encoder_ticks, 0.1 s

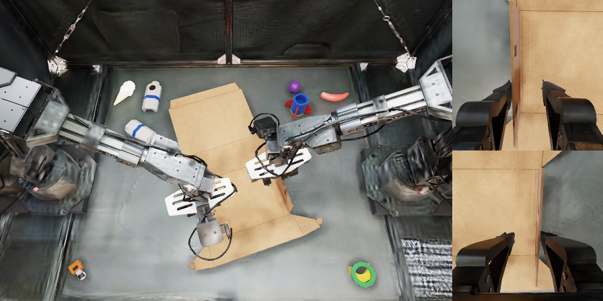R joints 2 7 25 -1 57 73, -13 -124 71, 1 -1 -100, 32 -95 1, 32. L joints -12 19 8 0 62 57, -83 62 70, 0 2 -100, 34 -94 -2, 33. Camera -295 -15 828, 43 2 -90, 1 -100 -2
2067,2127,2337,2039,2695,2878,32,1910,2270,2145,2052,2758,2697,33

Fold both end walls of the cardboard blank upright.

2070,2128,2337,2040,2691,2878,31,1913,2271,2145,2053,2756,2697,32
